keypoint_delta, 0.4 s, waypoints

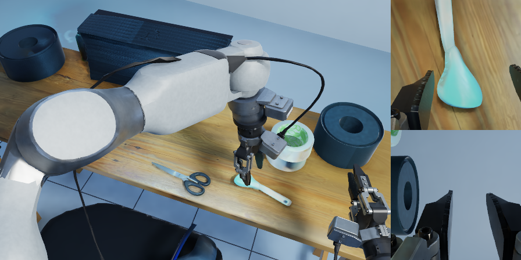R 308 583 396, 2 0 100, 0 -100 0, 27. L 136 714 482, 14 98 -10, -57 -1 -82, 54. Camera 785, 0 75 66, 100 0 0

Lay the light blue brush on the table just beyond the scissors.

R500500500500504500500495500 L537531495503499492510498498
